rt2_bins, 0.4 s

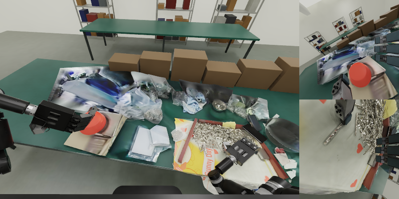R 435 -597 28, 4 -17 -98, 13 98 -17, 114, tips -113 -42 144, -162 -174 129, -137 -196 130, -109 -214 123. L 477 410 384, 90 29 -33, 30 -95 -2, 114, tips -112 41 144, -161 174 130, -136 197 129, -109 215 122. Base. Camera 42 0 908, 72 -1 -70, 0 -100 1

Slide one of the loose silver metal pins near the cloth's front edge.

0 121 128 129 129 128 124 0 128 128 128 128 128 128 128 128 128 128 128 128 128 128 128 128 128 128 0 128 128 128 128 128 128 128 128 128 128 128 128 128 128 128
